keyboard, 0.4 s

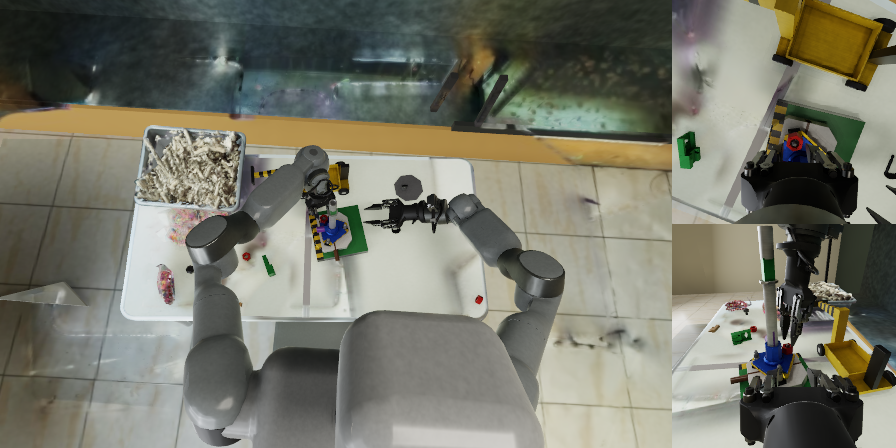R 117 1252 444, -90 43 7, 8 1 100, 44. L -23 1280 454, 7 99 -14, 90 0 43, 35. Camera 1388, 1 95 31, 100 -1 0

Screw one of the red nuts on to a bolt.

L> a2 s1 q24
